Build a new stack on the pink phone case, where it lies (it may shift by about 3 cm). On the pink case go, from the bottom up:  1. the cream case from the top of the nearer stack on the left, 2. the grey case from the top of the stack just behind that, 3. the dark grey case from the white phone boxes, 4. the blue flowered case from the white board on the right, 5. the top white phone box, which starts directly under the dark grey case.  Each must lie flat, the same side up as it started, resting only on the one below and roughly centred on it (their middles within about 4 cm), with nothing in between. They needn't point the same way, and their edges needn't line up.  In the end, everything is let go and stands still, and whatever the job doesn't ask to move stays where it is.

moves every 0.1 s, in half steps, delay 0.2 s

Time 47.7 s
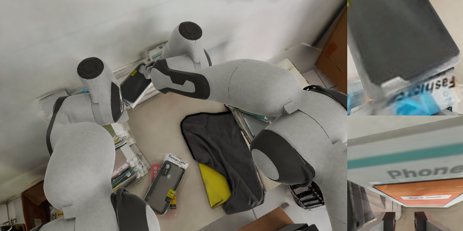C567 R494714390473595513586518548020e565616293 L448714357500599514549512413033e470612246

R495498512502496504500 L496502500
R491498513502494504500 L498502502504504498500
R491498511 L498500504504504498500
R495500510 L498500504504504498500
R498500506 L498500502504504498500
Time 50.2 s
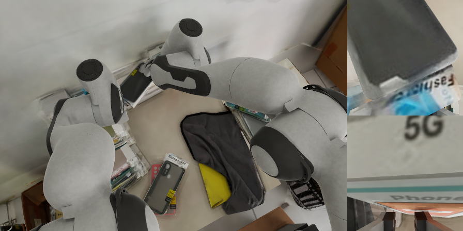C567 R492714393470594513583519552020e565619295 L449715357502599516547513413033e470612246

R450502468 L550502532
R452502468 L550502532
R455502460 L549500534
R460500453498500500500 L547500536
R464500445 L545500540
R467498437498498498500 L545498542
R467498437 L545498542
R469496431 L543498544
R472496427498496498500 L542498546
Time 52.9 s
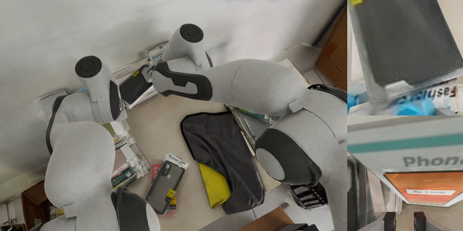C567 R494714387472595513582517554019e566614293 L447714359501599516547513413033e470613247

R466490443 L551508538
R466490445 L551508538
R466490447 L551508538
R466490447 L551508538
R466490447 L551508538
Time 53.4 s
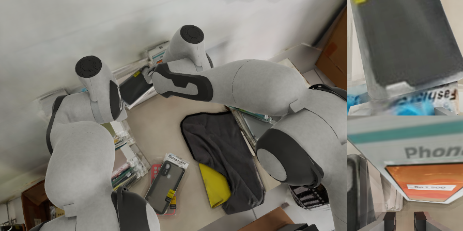C567 R495714386472595512582517555019e566613293 L447714359501599516547513413033e470613247

R473490458 L540508529
R483492466 L528506522
R492494479500500500500 L517504513
R499496490 L507502507
R506496496 L498502500
R512496503 L490500495
R520496506 L485496491
R525494510 L479494488
R519492508 L487492487498494498500
R510490505 L499492488496488498500
R500486500498498500500 L509492489494486496500
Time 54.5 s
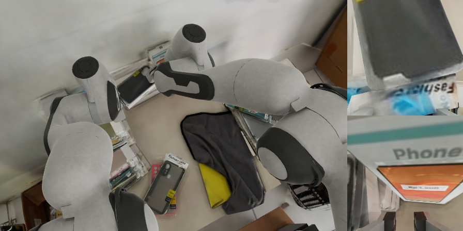C567 R497714388472595513582516555019e567613293 L445713358501599516548513413033e469612246

R494486500 L517492489492482495500
R492486499 L519492487490480495500
R494486502500498498500 L521492490488480497500
R494488502 L521492490488480497500
R494490502 L521492490488478497500
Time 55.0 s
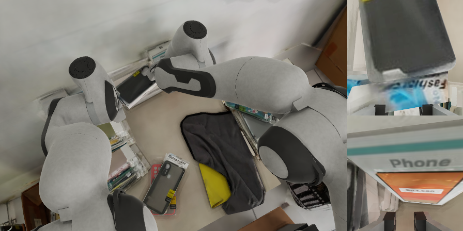C567 R497712389472595512581517555019e567613293 L446712356504599514554510417033e469611245

R494490502500498496500 L519492491488478497500
R492492501 L517492489488478497500
R492492501 L517492491490478497500
R490492501500498496500 L515492491490478497500
R486498501 L514496497490482499500
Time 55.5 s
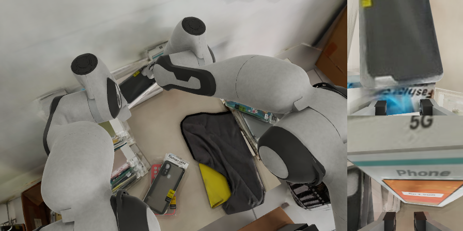C567 R496710389472595511581517556019e567613293 L450711355506599510562504421033e470610245

R484502503 L514500503490484499500
R482504503 L511502509492486501500
R486508503 L507504511494488502500
R490512501 L501506512494490504500
R496510502 L497506512494492504500
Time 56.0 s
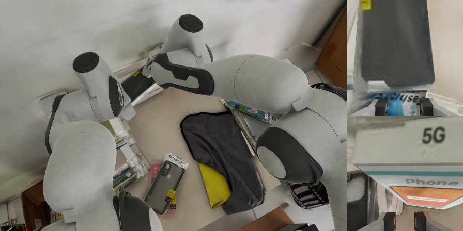C567 R493709390472595510580517558019e567614293 L453710355508599508567500426033e471609245

R498506500 L495506512496494504500
L497506512496494504500
L497504514496494504500
L497504514496494504500
L497504514496494504500
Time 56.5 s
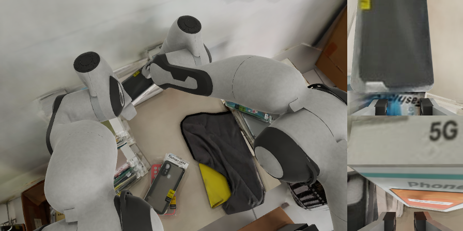C567 R493711390472596510580517558019e566615294 L453711354508599508568500427033e472610245

L497506514496494502500
L499506512
L499508510
L498506506
L496504502
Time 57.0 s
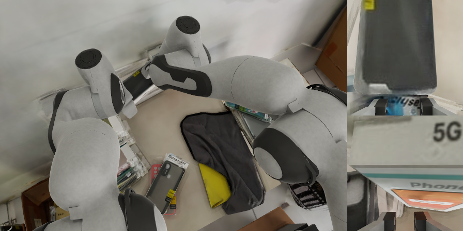C567 R493711390473596511580516557019e566615294 L453711356507600506570499428033e473611246

hold
L498496498
L500496496
L500496496
L502496496
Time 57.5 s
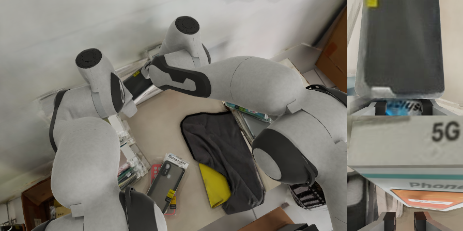C567 R493711390474596511581515557019e565615293 L452711356507600506570499429033e472612247

L502496496
L502496496
L502496496
L502496496
L502496496
L502496496
L502498496
L502498496
L500500496
L500502496
L500502496
R494500496 L504504498
R491500493 L508506503
R485500487 L513504509
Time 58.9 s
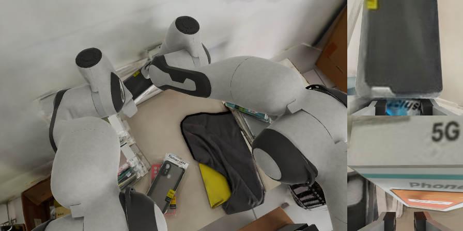C567 R493711390474596511581515557019e565615293 L453711356507600505570499429033e473612247

R479500484 L517502515
R476500480 L518502520
R476500478 L520504524
R474500476 L526504530
R468500469 L531504535
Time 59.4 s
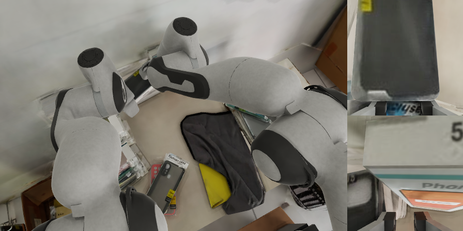C567 R491711389474596511581515557019e565615293 L454711356508600505570498428033e473612247

R468500469 L531504537
R468500469 L529504536
R468502469 L529504538
R468502469 L529506538
R471490466 L531490535
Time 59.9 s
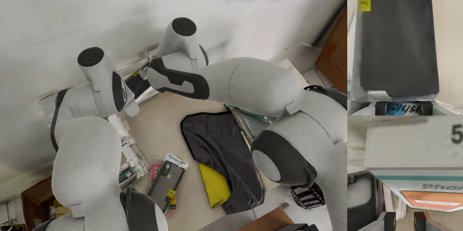C567 R491710389474596512581515557019e565615293 L455711356508600504570497429033e473612247

R475480462 L533476533
R477466458496496504500 L536462531506502502500
R482454452493496507500 L538448527508502501500
R484452447489494511500 L540442521510502497500
R487452441485492517500 L543444518510502495500
R487468441483492515500 L543460516511502493500
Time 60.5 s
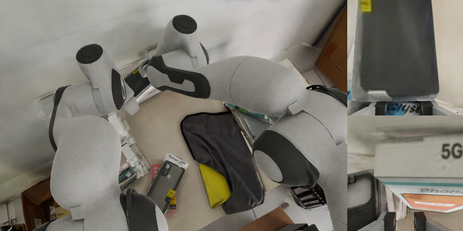C567 R491707389473595513581515557019e565614292 L454707357508600505570498429033e473610246

R485480441485490511500 L541476515509502493500
R481492442487492507500 L537490517506502495500
R476498444489492507500 L533498519506502495500
R474498448491492507500 L530500521506502495500
R474496448491492507500 L530498523506502495500
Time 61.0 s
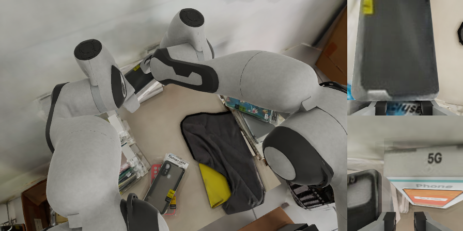C567 R492702388469595510580520556019e568610292 L456701356508599507570499429033e474606244

R476494450491492507500 L530496525508502495500
R476494452491492507500 L530496525508502495500
R476494452491492507500 L530496525508502495500
R482496430492490505500 L540496501508498495500
R487496409492486505500 L548498476508496495500
R493496385492484505500 L556496448508492495500
R496494371493482507500 L562494431508490497500
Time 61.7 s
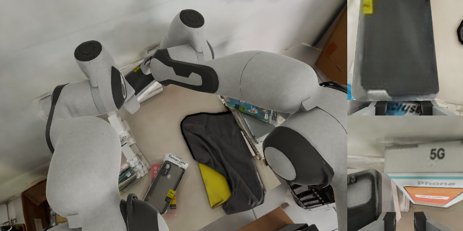C567 R492703387470595509580520557019e569609291 L456702354509599506571498429033e475604242

R496490373493482507500 L562490433508490497500
R501490370493482507500 L566488431508488497500
R501490368494482505500 L566490429508488497500
R500492376494484505500 L563490439508490497500
R502492374496484506500 L565492437510490499500
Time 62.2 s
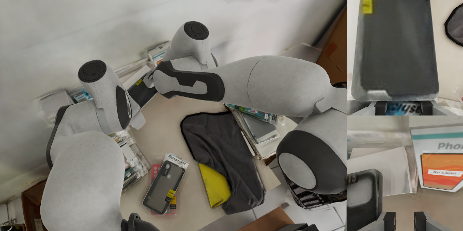C567 R495704373468595506575521563019e572601287 L461703339509599506575498434033e477594234

R504492372496484506500 L565490437510488499500
R504492378496486506500 L565490445510490499500
R506492376496484506500 L565488441510490499500
R506492374496484504500 L567488441510490499500
R506492380496484504500 L564486449510490499500
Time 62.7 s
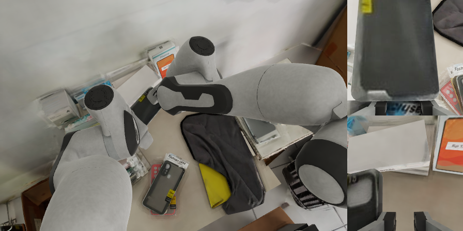C567 R498704360468595503570522568019e575594281 L467704322508599507580498439033e480586225

R508492378496486504500 L565486445510490499500
R508492374496484504500 L565484445510490499500
R508492382496486504500 L564484453510492499500
R510492378498486504500 L564482449510492501500
R512492377498484504500 L566480449510492501500
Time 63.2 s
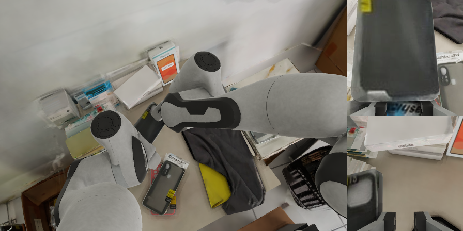C567 R500704346468595500565522572019e578588275 L472705306508599507584497446033e484580215

R512492383498486504500 L564480455510492501500
R514492379498484502500 L564478453512492501500
R514492377498484502500 L564476451512490501500
R513494383498486502500 L562476459512492501500
R516498381498486502500 L562480457512492501500
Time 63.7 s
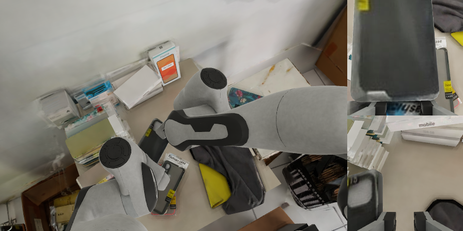C567 R503704332467594498560523577019e581583269 L478705290508599507587497452033e489575205

R516504379498484502500 L562484457512492501500
R515506385498486502500 L559486465512494501500
R515526391498486500500 L557504470512494501500
R514544397498486500500 L554522478514494501500
R513550409498488500500 L549526492514496501500
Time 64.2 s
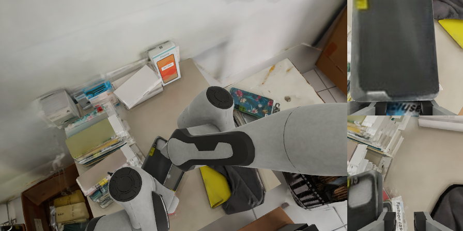C567 R505705318466594496555523580019e582580264 L484707275507599507591497458033e492572197

R510568429496490500500 L541544511512500501500
R502578448496492500500 L534554531510504501500
R499586462496494500500 L526560546510506501500
R494580469494496502500 L524558554508506501500
R492574471494496502500 L522554556508506499500
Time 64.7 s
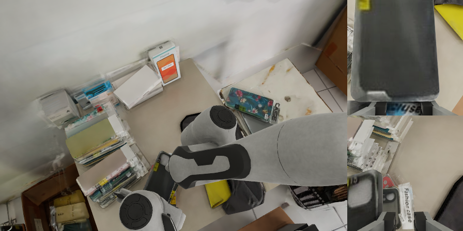C567 R508713310467594496552522582019e581582265 L487715266506599510592499461033e493573200

R490562475494496502500 L519544562508506499500
R488550479494496502500 L517536564508506499500
R486542479496496504500 L515528565508504499500
R484538479496496504500 L515524565508504499500
R484536479496496504500 L513522563510506499500
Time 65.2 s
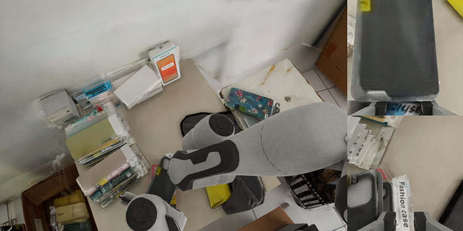C567 R509722309468595495552522582019e578586272 L488723266505599509592499461033e491577210

R486536477494496502500 L513522563510506499500
R486536477494496502500 L513524561510506497500
R486532477496496502500 L515520561508506497500
R486526477 L515514561508504497500
R486522477 L515508563508504499500
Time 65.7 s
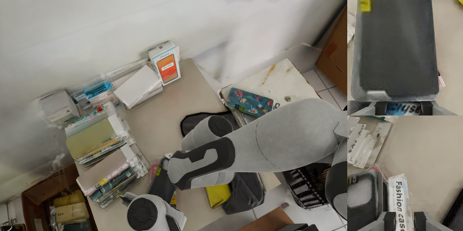C567 R509726309468594495552522582019e577589276 L488727266505599509592499461033e489579215

R486518477496496502500 L515504561510504499500
R486516475496496502500 L515502561510506499500
R486514475496496502500 L515502561510506499500
R488516475494496502500 L515502559510506499500
R488516475494496502500 L515502559510506499500
R488516475494496502500 L515502559510506499500
R492528473494496502500 L513514563510506499500
R494542473494496502500 L509524567508506499500
R498542478 L505526557508504499500
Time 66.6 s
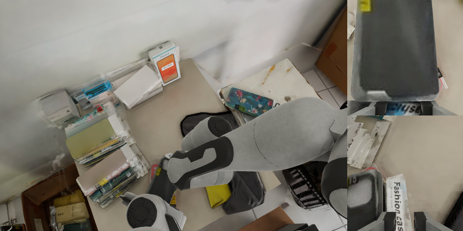C567 R509727310467594495552522582019e576590277 L488728266505599509592499461033e488580218

R499538484496498502500 L502526546506502498500
R501526492498498502500 L496518530504500498500
R506514500500500500500 L493510513
R509508511 L490504503502500498500
R514504519 L487502491502500500500
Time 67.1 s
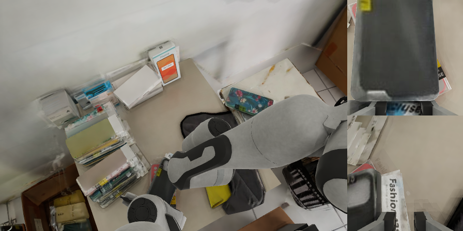C567 R509730309467594495552523582019e576592280 L488730266506599509592498461033e487582220

R518498524 L485496487
R520492526 L485488489
R522462520 L490456499
R523434514500498500500 L491426509
R549426518500506496540 L503422534504504500531
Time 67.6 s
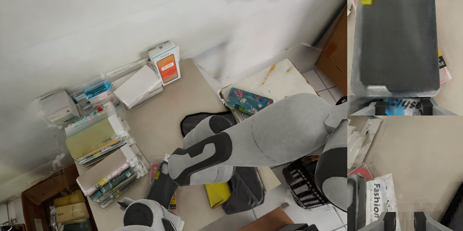C567 R510730313467594496554522581019e577591279 L486730262506600507593497463033e486580217

R574430522500516494540 L513426557506504500531
R601442522501524490530 L522438574506502500519
R615456517499530490508 L531454585506502498500
R619464516497532490500 L534466595
R617466513497532490500 L534472601
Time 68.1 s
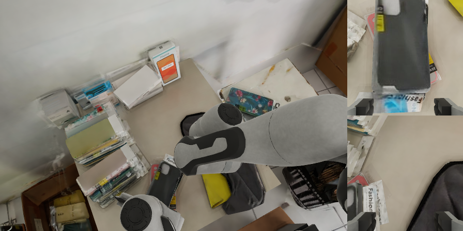C567 R518719320469595501561520577063e582585272 L487720267506599509592498462062e491575207

R592474503497526492500 L523480584
R588474503497526492500 L525484590502502498500
R590474501497528492500 L526486594
R602472506495530492500 L533488607502502496500
R584476501497524492500 L529494593
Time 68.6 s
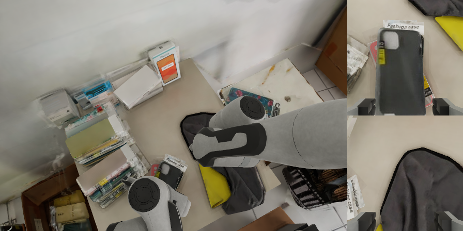C567 R532716325473596505574517565063e586581267 L492715277507599510592498461062e492575206

R586476499497524492500 L530500599
R590478499495528492500 L532504605500502496500
R598478500495532492500 L537504617
R581482494495524494500 L530506601
R579484494495524494500 L532510603
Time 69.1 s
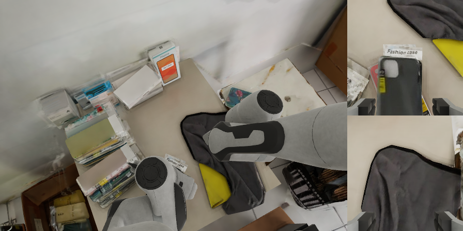C567 R548713331479597509586514549063e590578263 L498711290509599511592496460062e492577210

R579486492495526494500 L534512605500502498500
R587486495495530494500 L537512615
R573488492495524494500 L530512601
R573488490495524494500 L532512605500502498500
R573488490494526496500 L533514607
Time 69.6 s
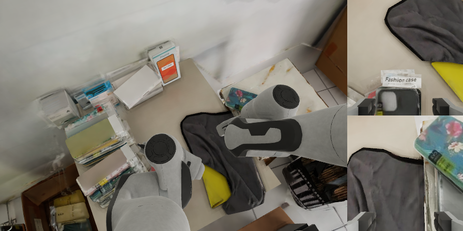C567 R561712334484598510593511534063e594576261 L504711304511599512591495459062e492580218

R581488491492530495500 L539512616502502498500
R567488487494522496500 L530514599
R567488489492522495500 L534514603
R565488487492524495500 L536516605
R569488490492528495500 L541514616500500500500
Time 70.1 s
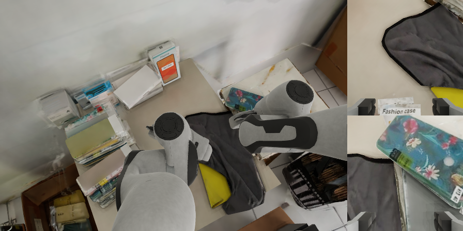C567 R572711337489599510598509519063e597576260 L510711317514598512591493458062e493585225

R557488487494522498500 L534514599
R557488487494524498500 L536516601
R557488487494524498500 L536516603500502500500
R561488487492528497500 L541516612
R551488486494522498500 L532514597
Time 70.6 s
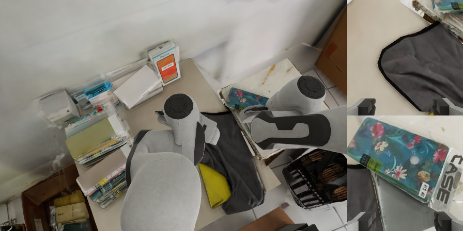C567 R582710338493599509600507504063e599575260 L517710329516598512590491458062e495591233

R549488488492522497500 L536516599
R549488490492524497500 L540518604502500502500
R553488492492526497500 L545516610
R543488493494520500500 L536516595
R545488496494522500500 L538518597500502502500
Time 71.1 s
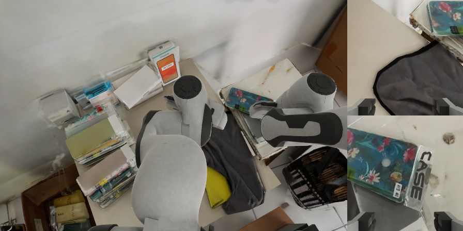C567 R590710339496600507599505489063e601575259 L525710342518598511590488458062e497598240

R545488496492524499500 L542518600
R544486498492526497500 L544516606
R538488497492520499500 L537518593
R532488497494518500500 L535520587
R529490494494516500500 L530520577502500504500
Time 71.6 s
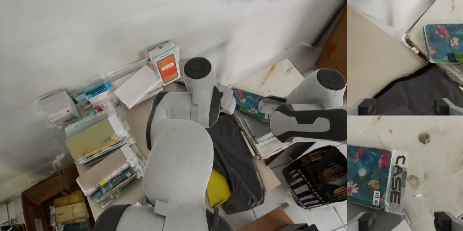C567 R598709340498600505597503475063e603575259 L533709355520597510589486457062e500606246

R525490494494514500500 L526518572
R523492494494512500500 L523516566
R521492494494510500500 L519516560504500504500
R519492493494510500500 L516516551504500506500
R517494493496508500500 L512516545504500506500
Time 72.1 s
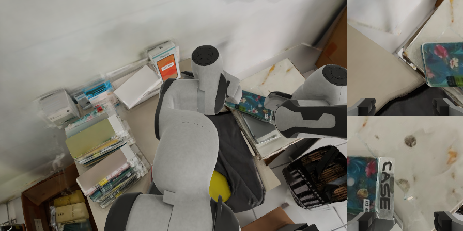C567 R601708341499600503594502467063e604575259 L538710363521597510589485457062e502615251

R515494493496508500500 L511516543502500506500
R515494491496506500500 L511516541502498506500
R515494491494506500500 L511516541504498506500
R513494491496506500500 L507516537503498508500
R511494493496504500500 L504516530503500508500
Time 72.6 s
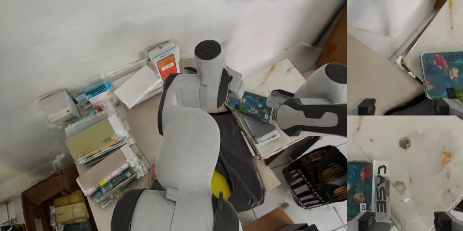C567 R603708341499600502593501464063e604575259 L540710366522597509589484456062e503619253

R509496493 L502516526503500508500
R509496491 L500514522503500508500
R509496491 L498514522503500508500
R507496493 L498514520501500508500
R504494494 L500510520502500506500
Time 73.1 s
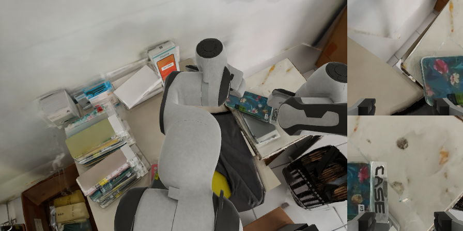C567 R604708341500600501593501462063e604575259 L541711368521597510589485456062e504622254

R502494496 L503504518
R500496498 L501498516
L499492510
L498492504
L498492498
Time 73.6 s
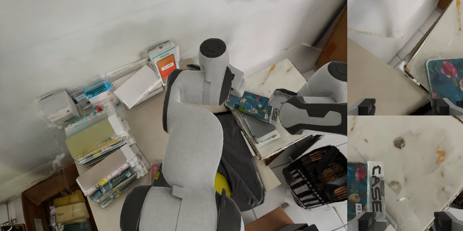C567 R605707341500600500592501462063e605574259 L541713371519598510589488456062e505625255

R498502496 L498496496
R498502496 L498498494
R498502496 L498498494
R498502496 L498498494
R498502496 L498498494
L498498494
L498498494
L498498494
L498498494
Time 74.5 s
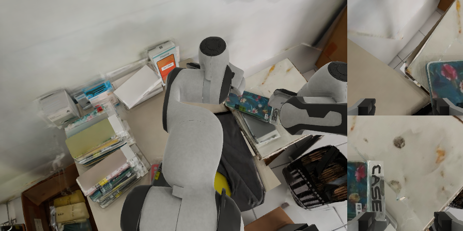C567 R605707340500600500592500462063e605574258 L541712371518598511589488456062e506626255

L498498494
L498498496
hold
hold
hold
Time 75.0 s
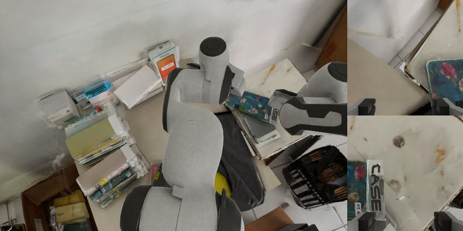C567 R605707340500600500592500462063e605574258 L541712371518598510589488456062e505625255

hold
hold
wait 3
R504516520 L502516506
R509530537 L499528510502498498500
R509532539 L499530510
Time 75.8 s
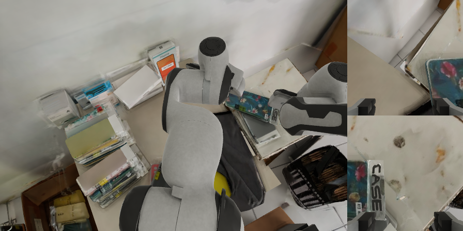C567 R604707340500600501592501462063e605575259 L540712370518598510589488456062e505625255

R512546545 L497540512
R512554549 L499544514
R514558551 L499544514
R512554547 L501538516
R511552539 L503534516
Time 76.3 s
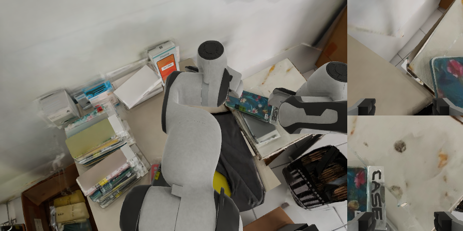C567 R605710344500600502592501461063e604576262 L540717370518598510590488457062e505627256

R509548533 L503530518
R508546527 L502528520
R508544525 L502526520
R508544523 L504528520
R508538523 L504522520
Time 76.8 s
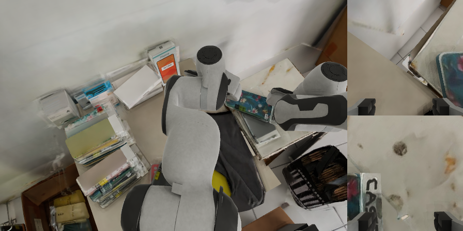C567 R605715346501600501592500461063e603578268 L539721370518598509590487458062e505629256

R508536523 L504520520
R506534525 L504518520
R506530525 L504516520
R506528523 L504514520
R508526523 L504512520
